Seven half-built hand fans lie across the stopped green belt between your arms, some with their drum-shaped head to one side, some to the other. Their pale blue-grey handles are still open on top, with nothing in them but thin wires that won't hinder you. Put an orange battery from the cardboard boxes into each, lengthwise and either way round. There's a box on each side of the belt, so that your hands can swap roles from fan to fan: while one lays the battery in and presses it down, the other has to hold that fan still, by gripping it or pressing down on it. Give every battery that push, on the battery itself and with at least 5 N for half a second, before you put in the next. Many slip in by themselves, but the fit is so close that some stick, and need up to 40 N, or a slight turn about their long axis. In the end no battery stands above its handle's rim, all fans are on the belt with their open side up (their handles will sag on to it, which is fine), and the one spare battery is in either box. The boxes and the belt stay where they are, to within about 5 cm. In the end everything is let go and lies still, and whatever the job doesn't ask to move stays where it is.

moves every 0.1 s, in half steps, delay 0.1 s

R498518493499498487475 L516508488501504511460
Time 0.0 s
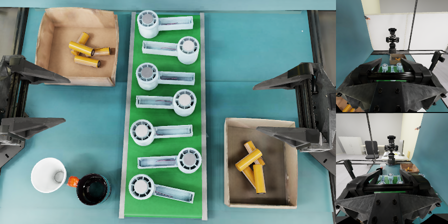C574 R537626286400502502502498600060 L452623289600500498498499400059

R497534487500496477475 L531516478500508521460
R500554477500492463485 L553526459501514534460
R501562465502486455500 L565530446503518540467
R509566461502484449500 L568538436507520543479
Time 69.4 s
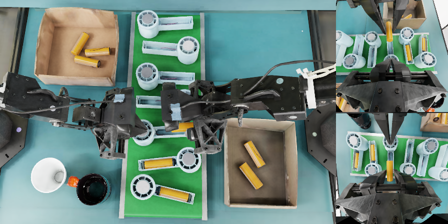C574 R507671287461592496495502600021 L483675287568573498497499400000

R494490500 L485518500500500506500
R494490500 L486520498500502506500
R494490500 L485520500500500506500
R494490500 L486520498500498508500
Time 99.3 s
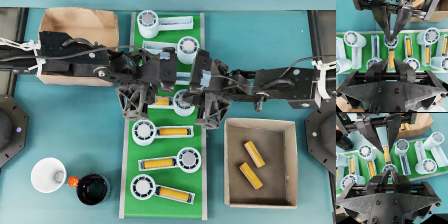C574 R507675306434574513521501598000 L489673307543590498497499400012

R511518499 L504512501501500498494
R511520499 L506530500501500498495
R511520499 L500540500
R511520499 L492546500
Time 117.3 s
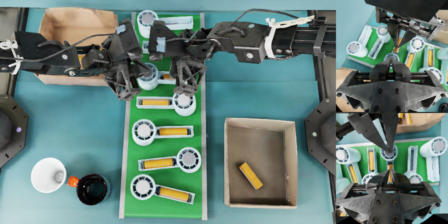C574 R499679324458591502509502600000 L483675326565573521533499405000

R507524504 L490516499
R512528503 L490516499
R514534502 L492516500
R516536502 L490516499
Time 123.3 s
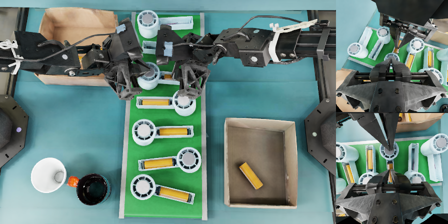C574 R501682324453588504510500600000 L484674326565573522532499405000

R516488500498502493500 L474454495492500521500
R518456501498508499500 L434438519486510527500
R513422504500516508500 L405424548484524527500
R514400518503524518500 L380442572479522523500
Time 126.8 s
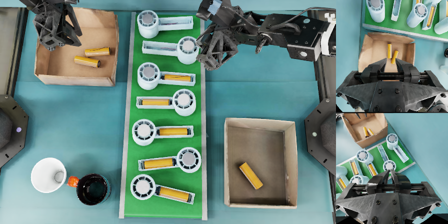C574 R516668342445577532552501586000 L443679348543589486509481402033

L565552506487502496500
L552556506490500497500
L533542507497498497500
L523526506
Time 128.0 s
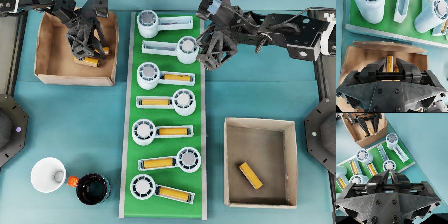C574 R516668342445577532551501586000 L451695349545587480509474404034

L496502501
hold
hold
L496502501
L496502501
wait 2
L498502501502502501466
L498502501502502501466
L498500501502500501479
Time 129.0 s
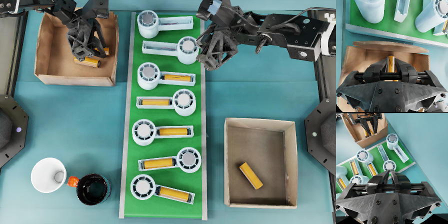C574 R516668342445577532551501586000 L451695349545587481508475404020

L498498499500500500481
L498498499500500500481
L498500499500500500481
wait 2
L498474499
L498452499
R493502504 L499406502
R487508509 L504366509
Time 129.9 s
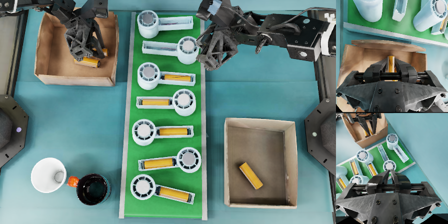C574 R516669342445577532551501586000 L450691347543588478509472404020

R478510512 L513346512514502496490
R472510517 L520344512521502493490
R475514514503500505500 L562378507525508492490
R483516510 L602410499525516491490
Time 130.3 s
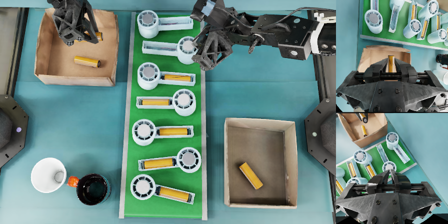C574 R513672343446578532552501586000 L453669349544589484508479403020

R490514506 L636448488525522491490
R496516501 L649470486522522489490
R500518500 L652482484522520489490
R502520499 L651482486522518488490
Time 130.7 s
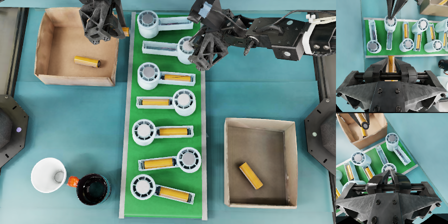C574 R512675344444576533552501585000 L476665346545589489494491401020

R502516499 L614502492515512490490
R505518497 L575520498509506490490
R505518495 L533522515506500493490
R507518496 L511516528505496495490
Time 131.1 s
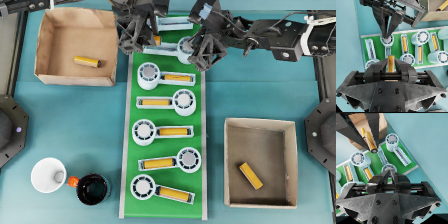C574 R511675345443575534552501586000 L490670344546588491487496401020

R508518494 L506500522505496495490
R508520494 L503490518504496495490
R509518496 L504488509
R508518494 L502486507
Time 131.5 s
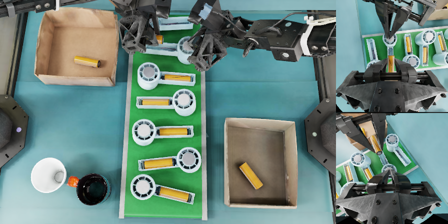C574 R511675345442574534552501586000 L490672346547588492488498401020

R508516494 L504486507
R508518494 L502486507
R509518496 L502486507
R508518494 L502486507
R510520494497500495500 L502486507
R508518494 L504484507
R510518494 L504484507
R509518496 L502486507
R508518494 L502486507
R509518496497500495500 L502486507
R508518494497500495500 L504484507
R508518494497500495500 L502486507
R510518494497500495500 L502486507
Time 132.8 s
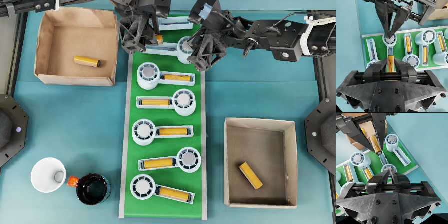C574 R511675345442574534552501585000 L490672346547588492488498401020

R510518494497500495500 L503486505
R510518494497500495500 L505484505
R509516496497500495500 L505484505
R510518494497500495500 L503486503
R510518494497500495500 L503488503
R510518494497500495500 L503486503
R507518496497500495500 L503488503
R507518496497500495500 L503488503
R510520494497500495500 L519490499
R510520494497500495500 L535492493501498498490
R510518494497500495500 L545508488499496498490
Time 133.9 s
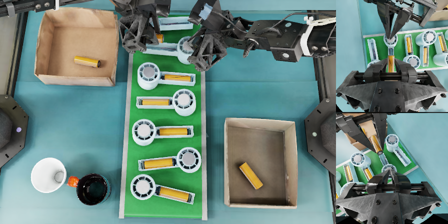C574 R511675345442574534552501586000 L491671347548587494490498401020

R510520494495500495500 L549530482
R508518494495500495500 L535536485
R510520494496500493500 L521532491
R510516494497500495500 L507524504
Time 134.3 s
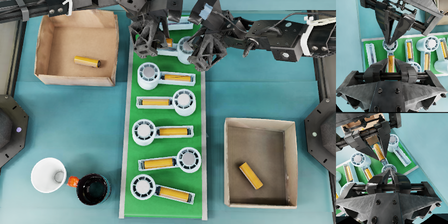C574 R511675345442574534552501586000 L497676345549587494491498400020

R508516494497500495500 L499524510504500501490
R509518496497500495500 L496520505
R509518496497500495500 L495514505
R509518496497500495500 L496512501
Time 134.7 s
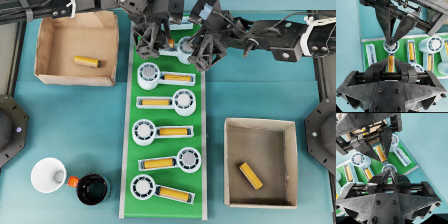C574 R511675345442574534552501586000 L497677346549587495491499400020

R510520494498500493500 L496512501
R510518494498498493500 L496512501
R510518494497498495500 L496512501
R509516496497500495500 L496512501
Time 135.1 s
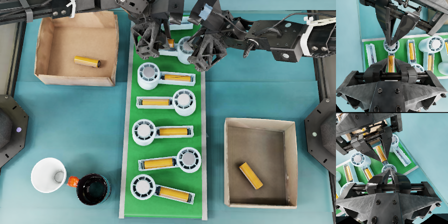C574 R511675345442574534551501586000 L497677346549587495491499400020

R509518496495502495500 L496512501
R510518494495500495500 L496508499
R509516496497500495500 L498506499
R510518494497500495500
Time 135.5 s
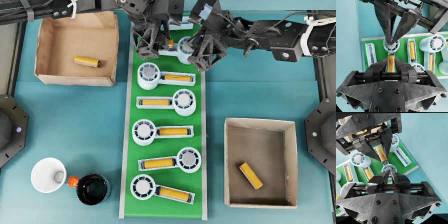C574 R511675345442574534551501586000 L497678346548587495491499400020

R509516496497500495500
R510518494495500495500
R510518494497500495500
R509518496497500495500
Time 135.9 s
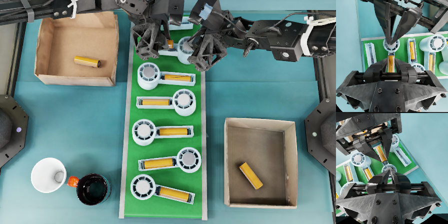C574 R511675345442574534551501586000 L497678346548587495491499400020

R509518496497500495500
R510518494497500495500 L499500502500500500514
R510520494498500493500 L500498500500500500509
R510520494498500493500 L502498501500500500507
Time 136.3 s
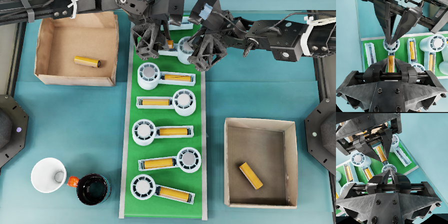C574 R511675345442574534552501586000 L497679346548587495491499400029

R510518494497500495500
R509518496497500495500
R510520494495500495500
R509518496495500495500 L502496501
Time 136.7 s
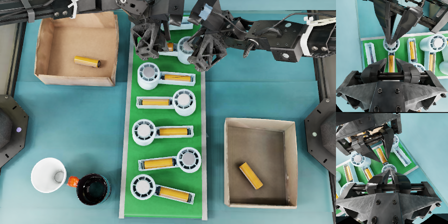C574 R511675345442574534552501586000 L497679346548588495491499400029

R510518494495500495500
R510518494497500495500
R509518496498500493500
R509518496497500495500
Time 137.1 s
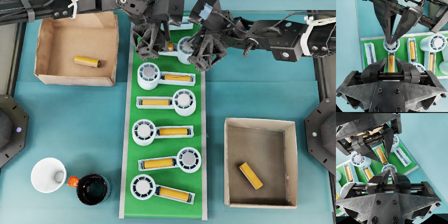C574 R511675345442574534552501586000 L497679346548588495491499400029

R509518496497500495500
R509518496497500495500
R510518494497500495500
R510518494497500495500
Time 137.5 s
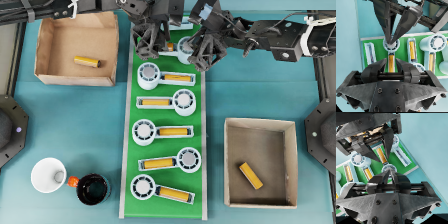C574 R511675345442574534552501586000 L497679346548588495491499400029

R510520494496500493500
R508518494497500495500 L502496501
R509518496497500495500 L502496501
R509518496497500495500
R510518494497500495500
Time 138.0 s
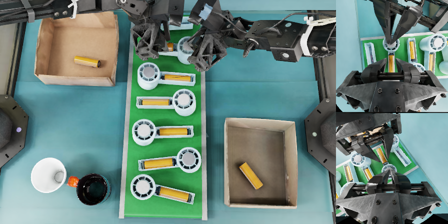C574 R511675345442574534552501586000 L497679346548588495491499400029

R510518494497500495500
R510518494497500495500
R510518494495500495500
R509516496497500495500
R510520494496500493500
R510518494498500493500
R509516496497500495500
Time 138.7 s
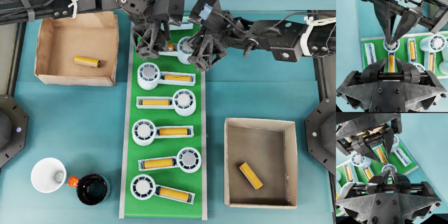C574 R511675345442574534552501586000 L497678346548588495491499400029

R509516496497500495500
R508516494497500495500
R510518494497500495500
R508516494497500495500
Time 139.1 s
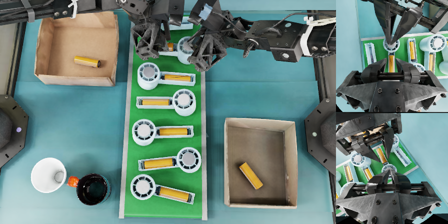C574 R511675345442574534552501586000 L497678346548588495491499400029

R510518494497500495500 L485480502500500500494
R509518496495500495500 L470458502500500500494
R510518494497500495500 L470454502501500498489
R510518494495500495500 L475464501501500498489
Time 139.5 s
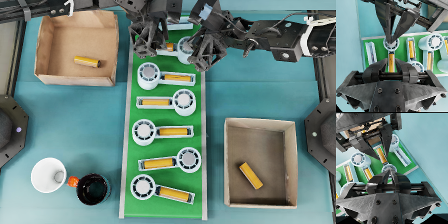C574 R511675345442574534552501586000 L494674346548587495491499400021

R510518494497500495500 L484482498500500500489
R509518496497500495500 L489488495500500500492
R509518496497500495500 L493510496500500500493
R510520494496500493500 L492532498500500500495
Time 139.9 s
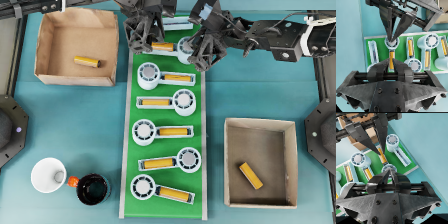C574 R511675345442574534552501586000 L493673347548587495491499400004

R509518496497500495500 L492538498
R509516496497500495500 L491542495
R509518496497500495500 L487544496
R509518496497500495500 L485544496
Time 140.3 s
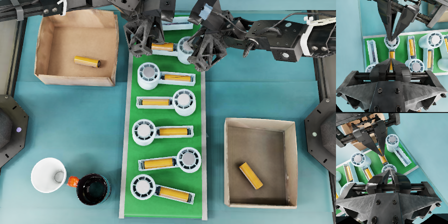C574 R511675345442574534552501586000 L493677347550587495491500400000

R509518496497500495500 L484544498
R510518494498500493500 L480548497
R512520495496500493500 L479554494498500506500
R512520495496500493500 L475562491498502508500
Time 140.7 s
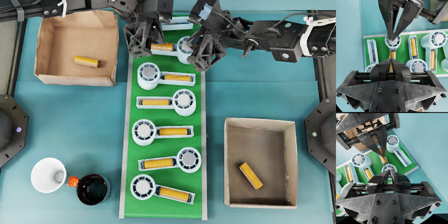C574 R510674345441573534552501586000 L493679348553585497492502400000

R514522496496500493500 L475568487495502509500
R516522496496500493500 L473572484495502511500
R516522496496500493500 L474568482494502513500
R514520496496500493500 L484540483496502507500
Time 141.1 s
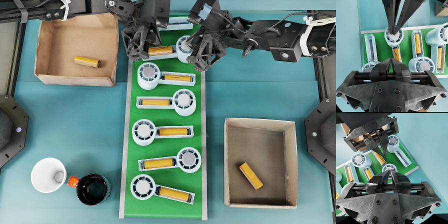C574 R510675345442574534552501586000 L490686348550587497493500400000

R512518495498500493500 L489522487
R512518495498500493500 L491518487
R512518495497500495500 L491518487
R512518495495500495500 L491518487
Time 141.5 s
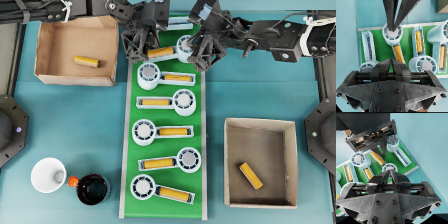C574 R510675345442574534551501586000 L490687348550586497493500400000

R510518494495500495500 L491518487
R510516494497500495500 L491516487
R512518495497500495500 L491516487
R512518495498500493500 L494514490
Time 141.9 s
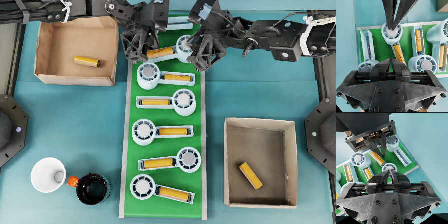C574 R510675345442574534551501586000 L489687348550587496493500400000

R509516496497500495500 L494512490
R509516496497500495500 L496512491
R511516497497500495500 L496510491
R511516497497500495500 L496510491
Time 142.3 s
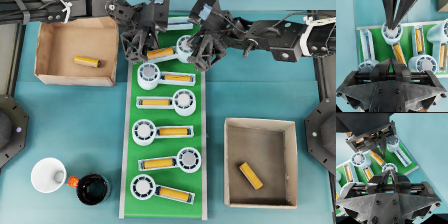C574 R510675345442574534551501586000 L489687348550587496493500400000

R511516497497500495500 L496510491
R511516497497500495500 L496510491
R512518495495500495500 L498510491
R512518495497500495500 L498508493
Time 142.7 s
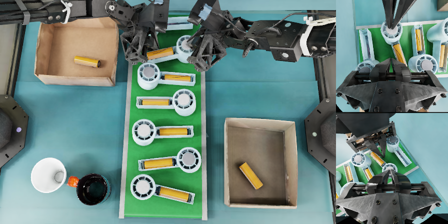C574 R510675344442574534551501586000 L489688347549587496493499400000

R511518497497502495500 L500504494
R511516497497502495500 L500502494
R510516494498500493500 L500502494
R511516497498500493500 L499502496
